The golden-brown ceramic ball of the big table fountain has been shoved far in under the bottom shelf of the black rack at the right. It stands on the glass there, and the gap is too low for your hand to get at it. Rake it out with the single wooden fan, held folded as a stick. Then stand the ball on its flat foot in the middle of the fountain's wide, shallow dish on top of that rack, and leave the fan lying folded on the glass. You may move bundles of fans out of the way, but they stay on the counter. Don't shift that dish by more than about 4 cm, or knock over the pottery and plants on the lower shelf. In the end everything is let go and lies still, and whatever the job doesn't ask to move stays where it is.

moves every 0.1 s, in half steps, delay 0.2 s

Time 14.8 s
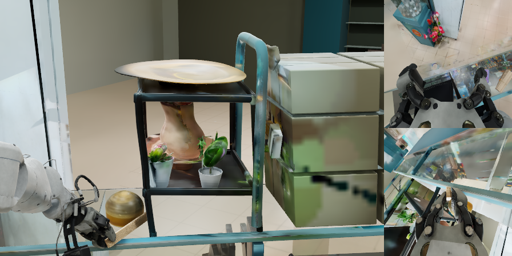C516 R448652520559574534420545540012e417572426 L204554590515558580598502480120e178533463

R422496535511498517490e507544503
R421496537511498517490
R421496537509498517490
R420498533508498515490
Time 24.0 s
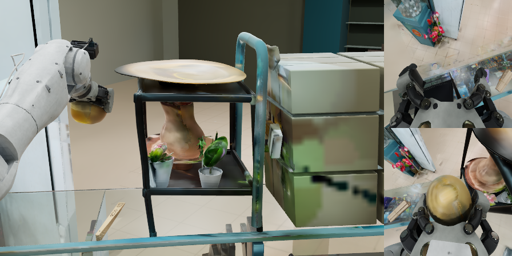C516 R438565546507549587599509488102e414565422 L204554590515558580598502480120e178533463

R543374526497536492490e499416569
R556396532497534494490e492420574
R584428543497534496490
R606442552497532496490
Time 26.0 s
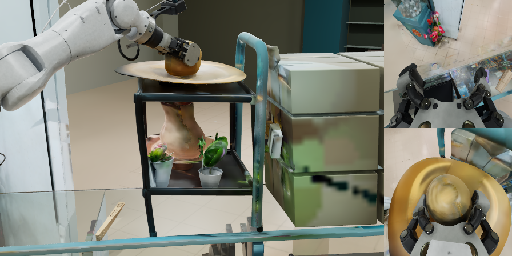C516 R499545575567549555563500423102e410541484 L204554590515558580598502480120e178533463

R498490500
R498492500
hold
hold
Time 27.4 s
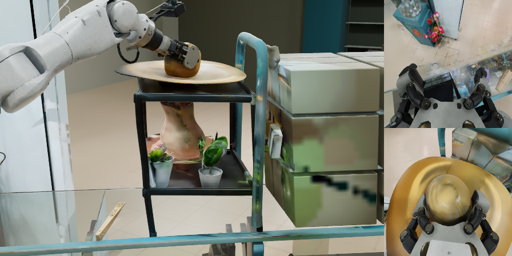C516 R499547575567548556564501423102e411541481 L204554590515558580598502480120e178533463

R500518498
R500500500500500500490
hold
hold
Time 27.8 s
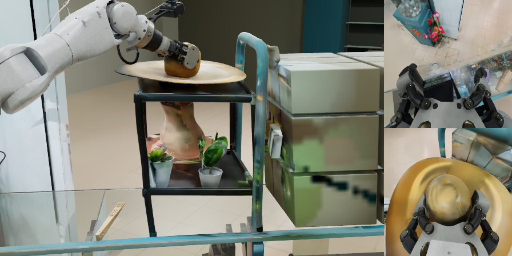C516 R499547575568547557564501423102e412541480 L204554590515558580598502480120e178533463

hold
R498502500500500500519
R498502500500500500519
R477492481500500500517
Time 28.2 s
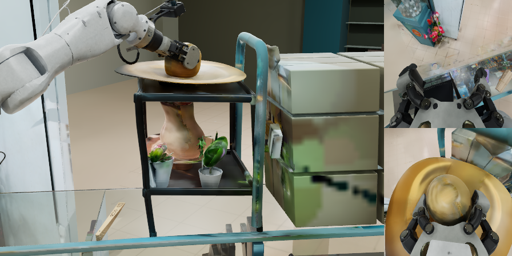C516 R499547575568547556563501423102e412541479 L204554590515558580598502480120e178533463

R456482463
R433468446
R423462435
R430462442
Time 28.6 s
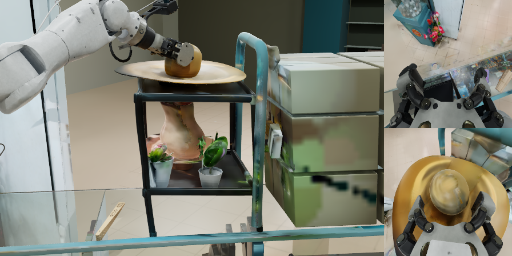C516 R491544569568547556563501422119e412539470 L204554590515558580598502480120e178533463

R444470454
R470488474
R491496491
R500506498
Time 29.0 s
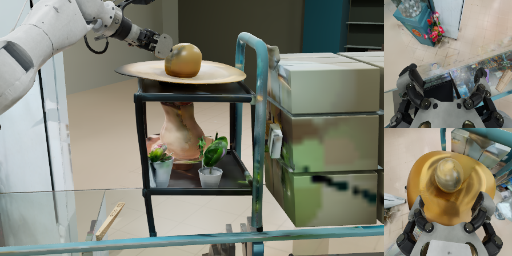C516 R481537560568546557564501423119e412537458 L204554590515558580598502480120e178533463

R500506500
R500506500
R500506500
R500504500
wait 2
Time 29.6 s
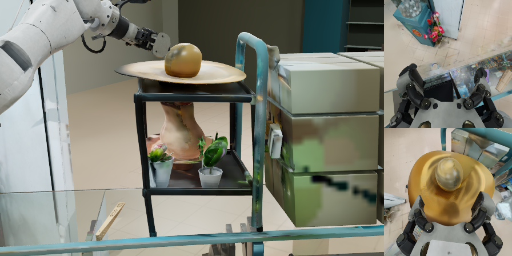C516 R480537560568546557564501423119e412537457 L204554590515558580598502480120e178533463

hold
hold
hold
hold
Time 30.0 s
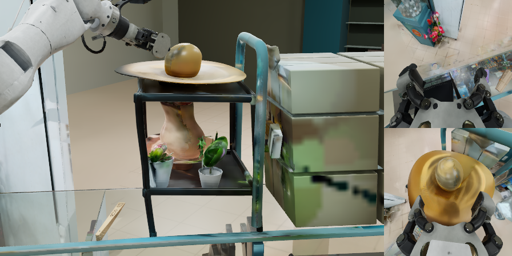C516 R480537560568547557564501423119e412537457 L204554590515558580598502480120e178533463

hold
hold
hold
hold
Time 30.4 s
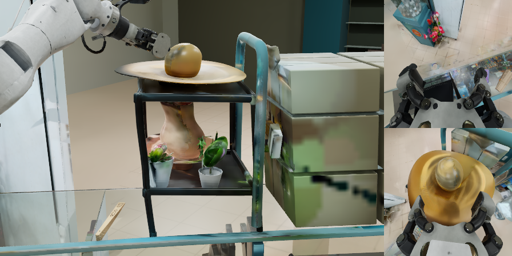C516 R480538560568547557564501423119e412537457 L204554590515558580598502480120e178533463

hold
hold
hold
hold
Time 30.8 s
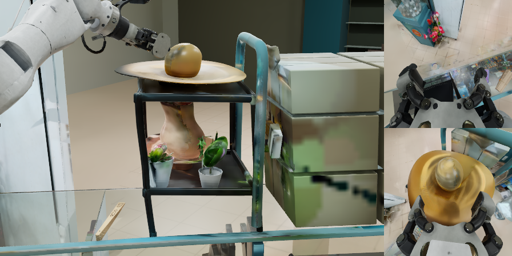C516 R480538560568547557564501423119e412537457 L204554590515558580598502480120e178533463

done
